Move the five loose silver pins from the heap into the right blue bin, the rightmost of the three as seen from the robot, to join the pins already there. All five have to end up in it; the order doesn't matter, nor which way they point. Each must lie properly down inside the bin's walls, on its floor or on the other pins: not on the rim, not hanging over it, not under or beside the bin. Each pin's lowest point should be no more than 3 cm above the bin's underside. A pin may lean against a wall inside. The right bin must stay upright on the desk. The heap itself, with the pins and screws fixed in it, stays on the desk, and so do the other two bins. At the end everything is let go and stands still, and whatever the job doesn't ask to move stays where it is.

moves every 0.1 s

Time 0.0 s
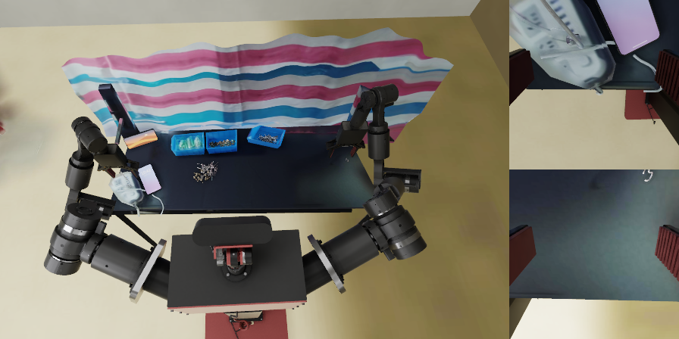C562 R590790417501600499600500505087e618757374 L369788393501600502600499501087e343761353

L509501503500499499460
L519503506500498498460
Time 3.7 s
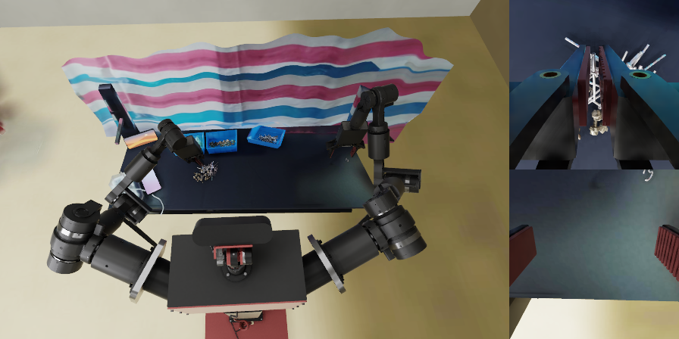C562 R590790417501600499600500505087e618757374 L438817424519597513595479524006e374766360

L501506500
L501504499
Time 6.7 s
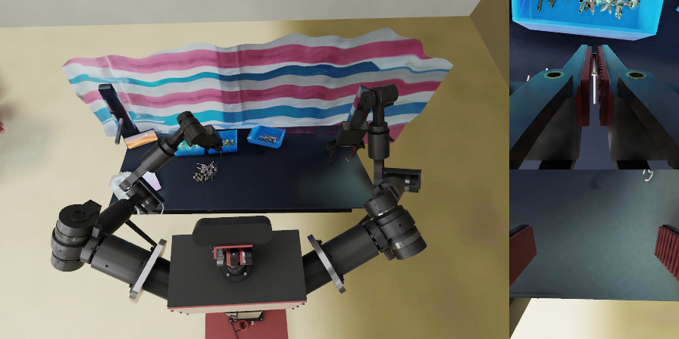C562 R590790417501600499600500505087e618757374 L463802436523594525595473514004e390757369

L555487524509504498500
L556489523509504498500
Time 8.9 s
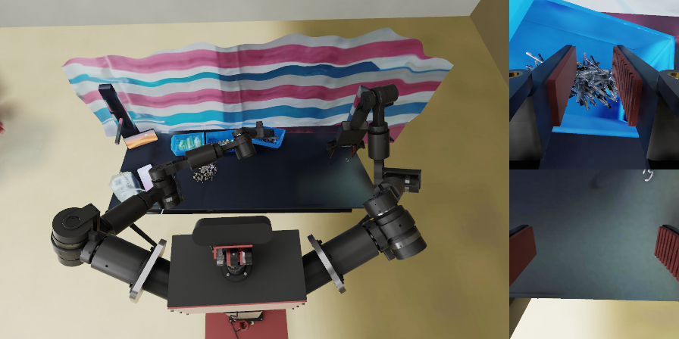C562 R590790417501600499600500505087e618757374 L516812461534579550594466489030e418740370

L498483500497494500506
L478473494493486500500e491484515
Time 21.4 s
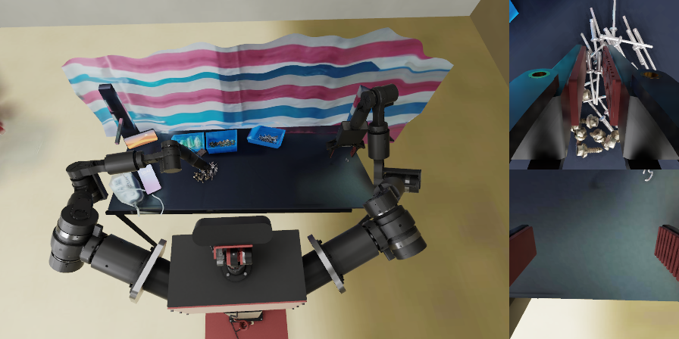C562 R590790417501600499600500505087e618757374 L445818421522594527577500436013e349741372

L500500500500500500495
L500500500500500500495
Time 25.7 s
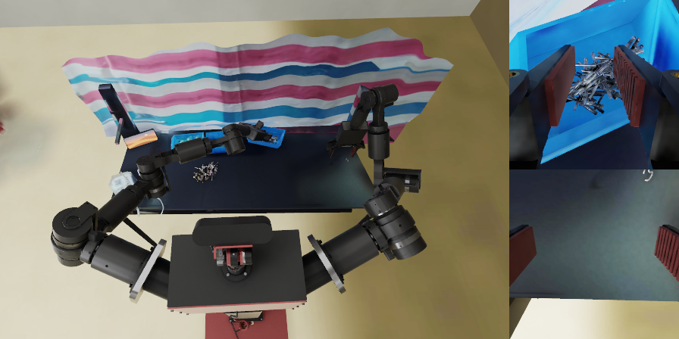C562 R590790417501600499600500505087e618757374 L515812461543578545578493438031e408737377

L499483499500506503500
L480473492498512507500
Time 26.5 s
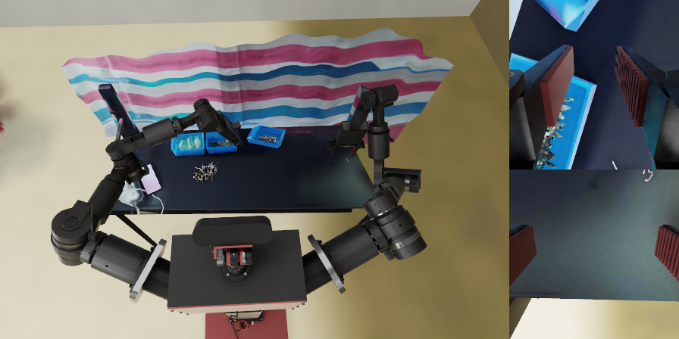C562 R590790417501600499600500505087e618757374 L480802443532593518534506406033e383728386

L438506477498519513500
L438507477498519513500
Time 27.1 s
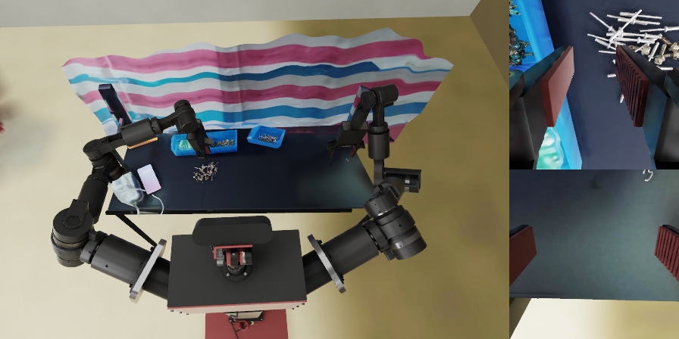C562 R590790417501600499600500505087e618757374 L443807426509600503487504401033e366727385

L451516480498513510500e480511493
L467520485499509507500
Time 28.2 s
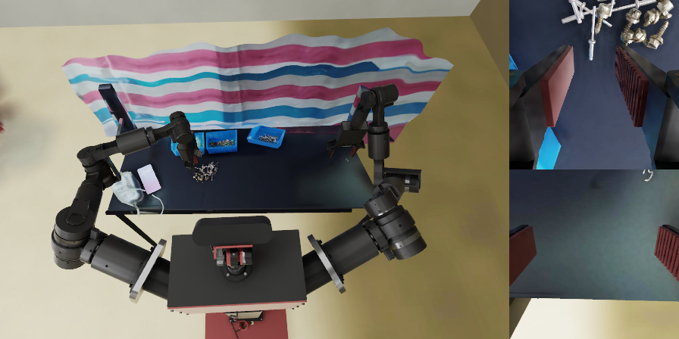C562 R590790417501600499600500505087e618757374 L431817420500600501475501403033e361731381

L501503501500502500477
L501506501500503500485
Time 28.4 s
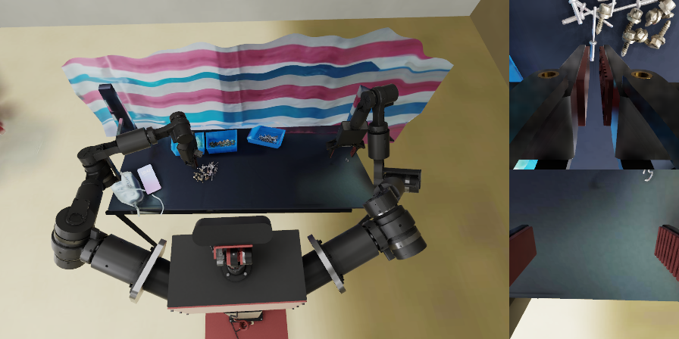C562 R590790417501600499600500505087e618757374 L431818420500600501474501404007e361732381

L502508501500504500500
L501507500
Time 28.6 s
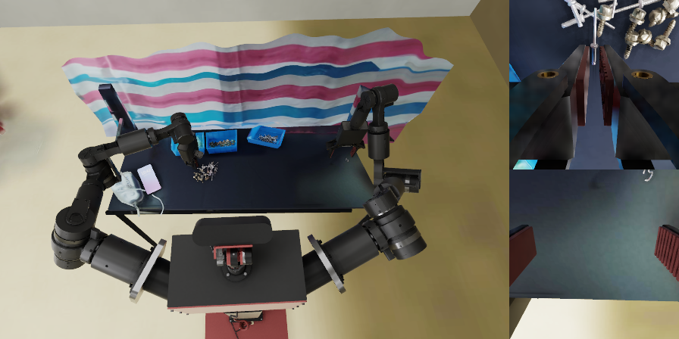C562 R590790417501600499600500505087e618757374 L431820421500600501470501405008e361732381

L501505500500502500500
L500504500
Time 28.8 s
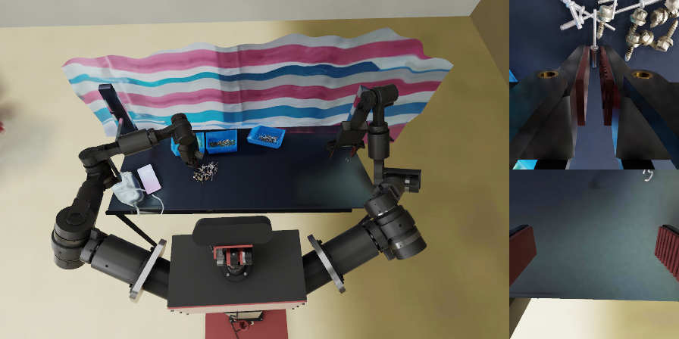C562 R590790417501600499600500505087e618757374 L431821421500600501469501405008e361732381

L500503500
hold
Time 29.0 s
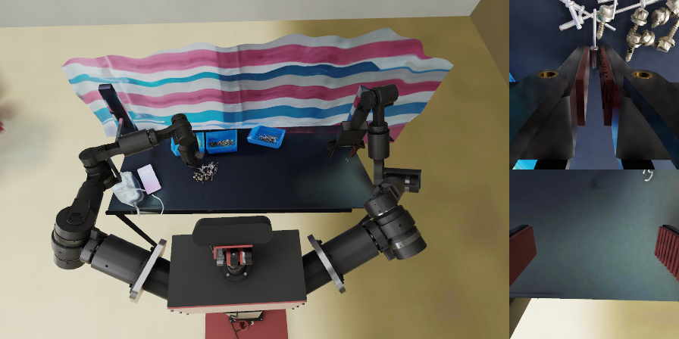C562 R590790417501600499600500505087e618757374 L431821421500600500469501405008e361733381

hold
hold
hold
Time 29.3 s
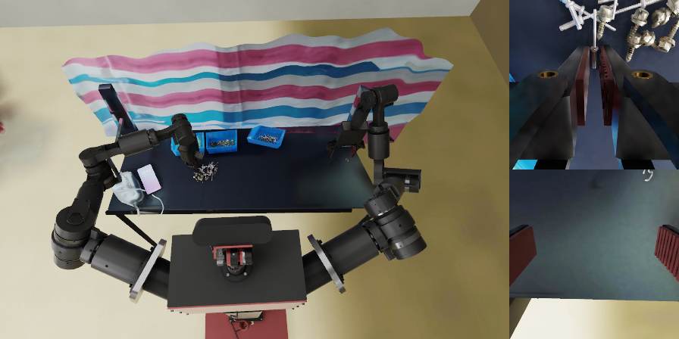C562 R590790417501600499600500505087e618757374 L431821421500600500469501405008e362733381

L500500500500501500495
L500500500500501500495
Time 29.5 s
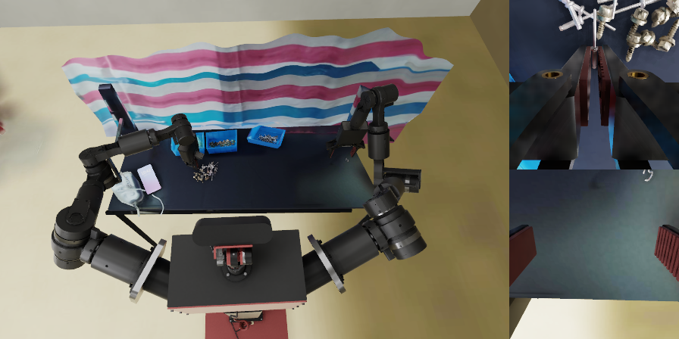C562 R590790417501600499600500505087e618757374 L431821421500600501468501405005e362733381

L500500500500500500495
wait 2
L500497500500500500506
L500495500
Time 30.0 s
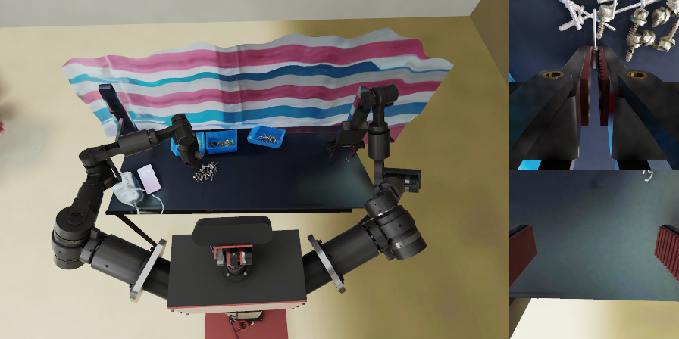C562 R590790417501600499600500505087e618757374 L431821421500600501468501405005e362733381

L500492500
L500490500
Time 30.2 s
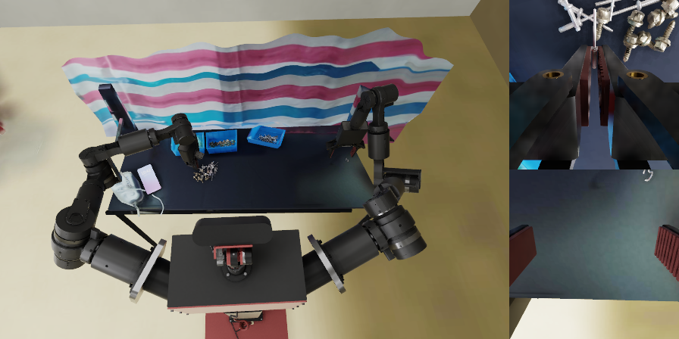C562 R590790417501600499600500505087e618757374 L432820420500600500468500405005e362732381

L500489500
L500489500
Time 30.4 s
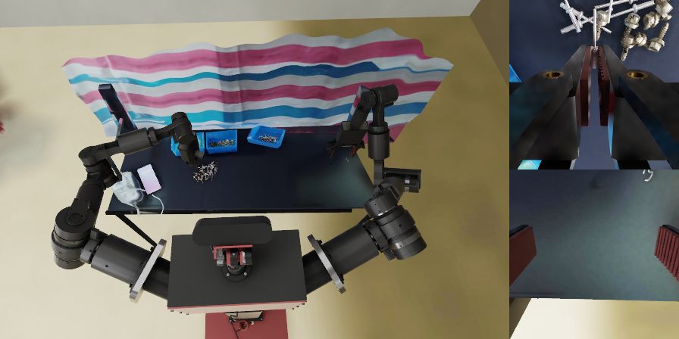C562 R590790417501600499600500505087e618757374 L432818420500600500468500405005e362731382

L500494501
hold
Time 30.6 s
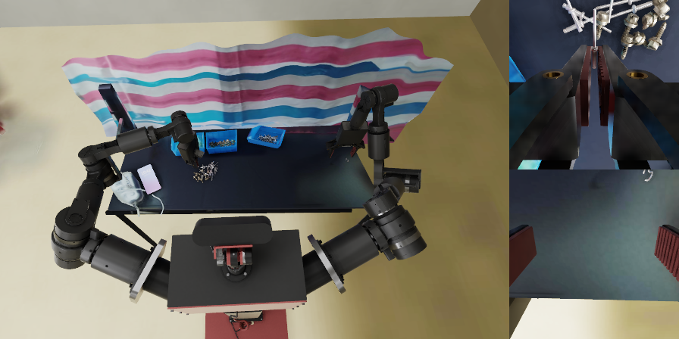C562 R590790417501600499600500505087e618757374 L432817420500600500468501405005e362731382

hold
hold
L505492502500497499500
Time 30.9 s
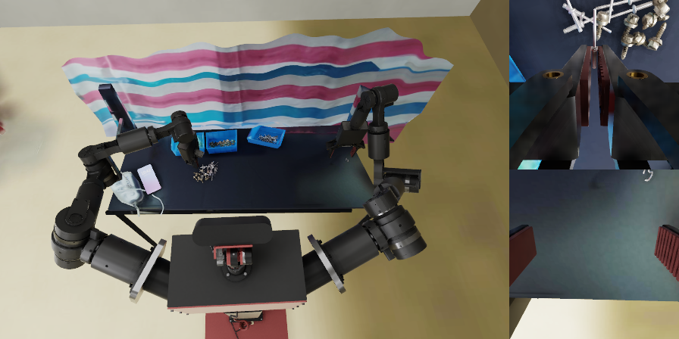C562 R590790417501600499600500505087e618757374 L432816420501600500469501405005e362731382

L510485504500493497500
L530480513501487493500
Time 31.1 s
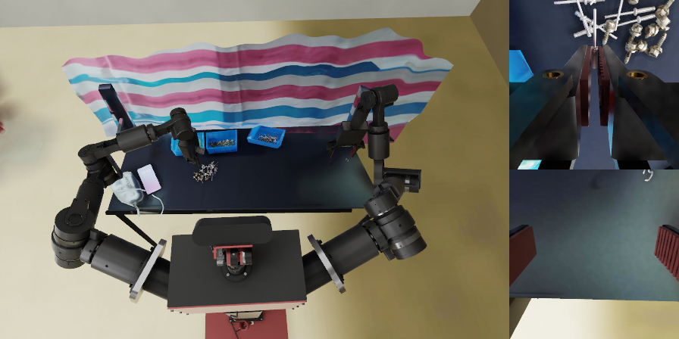C562 R590790417501600499600500505087e618757374 L435812422504600501477502403005e363730383

L547479520501483490500
L555483522501482489500
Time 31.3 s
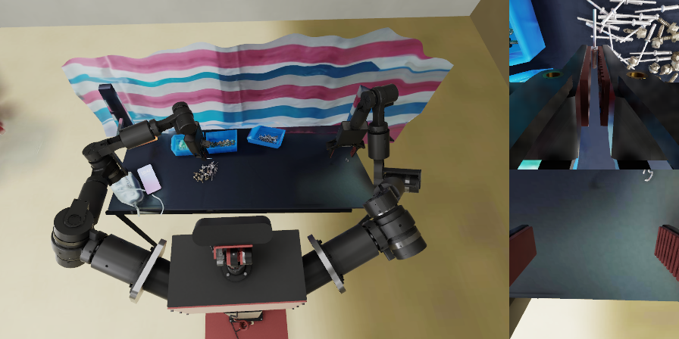C562 R590790417501600499600500505087e618757374 L445808427511599503491504401005e367729384

L556487523501481489500
L557490522501482489500
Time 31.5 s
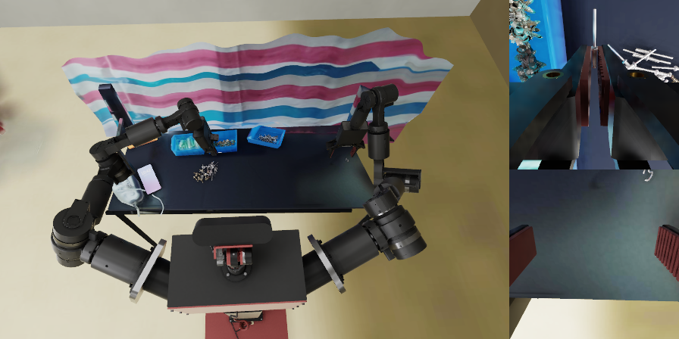C562 R590790417501600499600500505087e618757374 L457806433518598506506505400005e373728385

L558492522501482490500
L558494523501481490500e536506497
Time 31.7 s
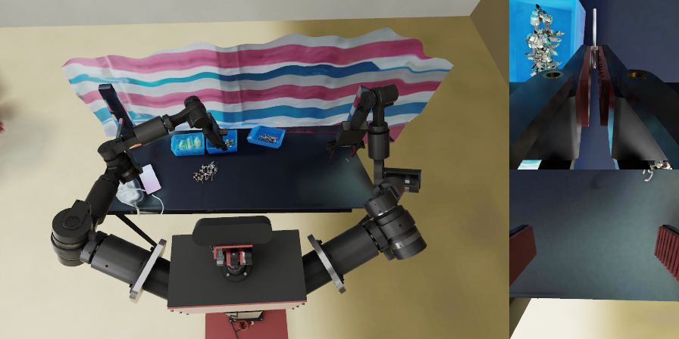C562 R590790417501600499600500505087e618757374 L468804439524596510522505402005e380729385

L558495523501481489500e536507495
L558497521501482489500
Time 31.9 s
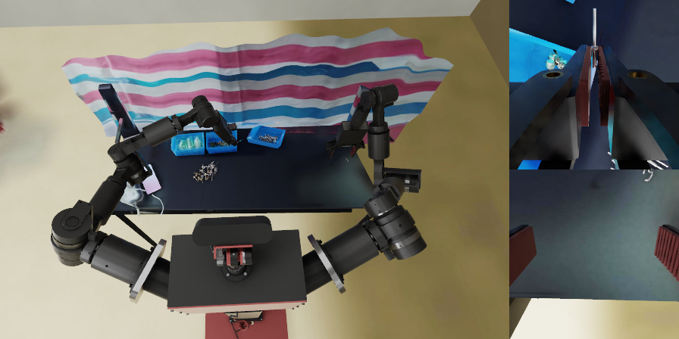C562 R590790417501600499600500505087e618757374 L480803444530594516537504407005e388730385

L557498522501482490500
L557501522501482490500
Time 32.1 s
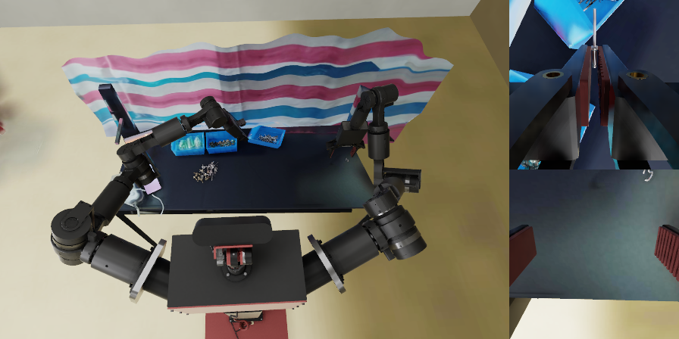C562 R590790417501600499600500505087e618757374 L492803450535591521550501414005e396730384

L558503522502482490500
L553508519502483491500
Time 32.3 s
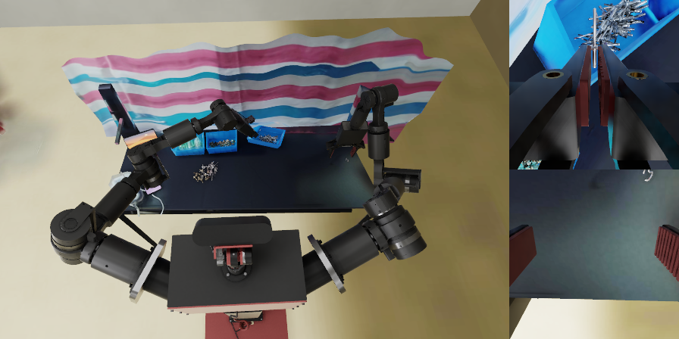C562 R590790417501600499600500505087e618757374 L503804456538588528562497422005e405730381

L548512517501484491500
L532520510501488493500
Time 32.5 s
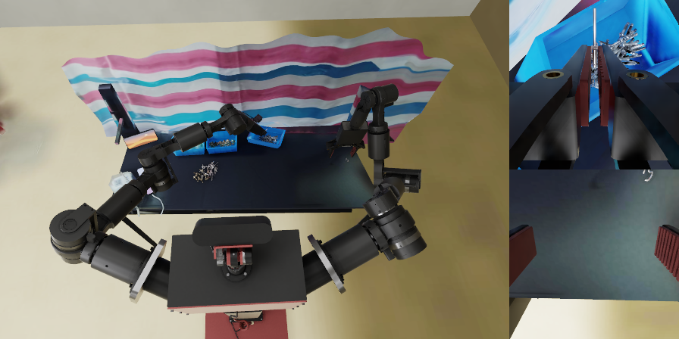C562 R590790417501600499600500505087e618757374 L511806459540586532569494428005e412729379

L517525504501491495500
L507521501500494497500
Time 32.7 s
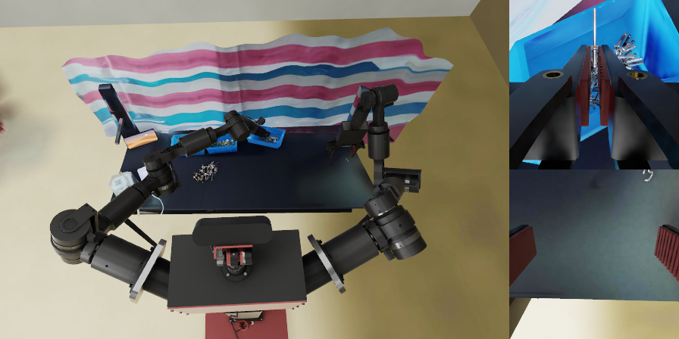C562 R590790417501600499600500505087e618757374 L515812460541584536575492434005e415732376

L501514500500496498500
L500506500
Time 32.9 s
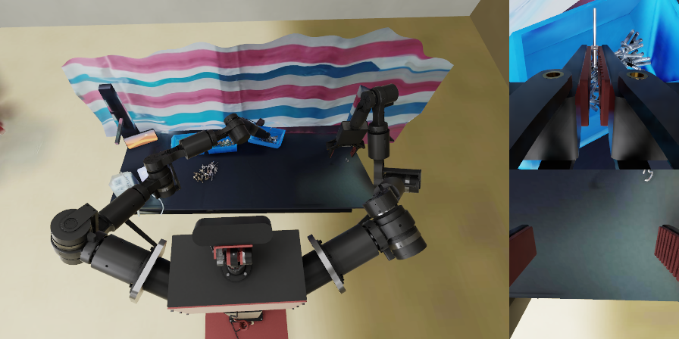C562 R590790417501600499600500505087e618757374 L515814461541583537577491436005e415733375

L500503499
L500501500
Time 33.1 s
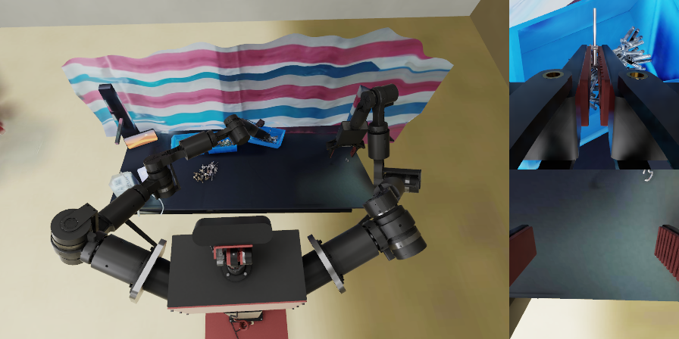C562 R590790417501600499600500505087e618757374 L515814460541583537577491436005e415734375

hold
L500499501500500500534
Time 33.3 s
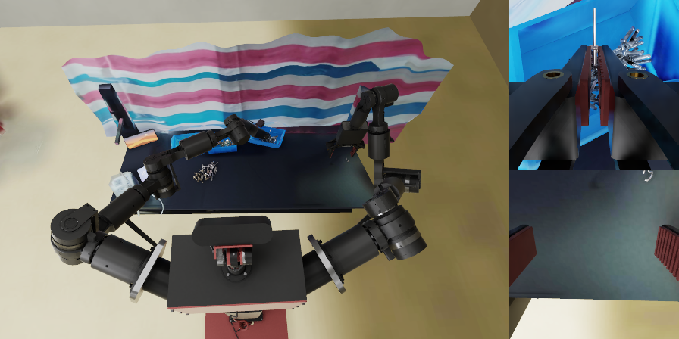C562 R590790417501600499600500505087e618757374 L515814461541583537576491436009e415734375

L500498500500500500534
L500495499500500500525
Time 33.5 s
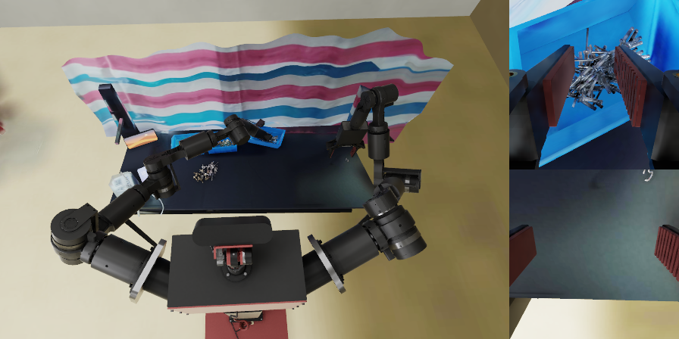C562 R590790417501600499600500505087e618757374 L515814460541583537576491436031e415734375

L499490500500500500507
L498477498
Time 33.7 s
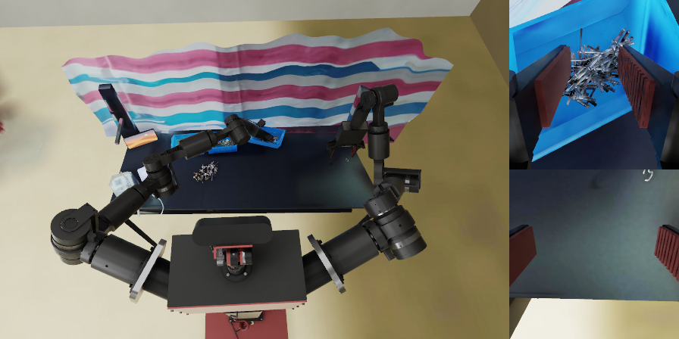C562 R590790417501600499600500505087e618757374 L516811459541583537576490436037e414733376

L496465498
L492461496
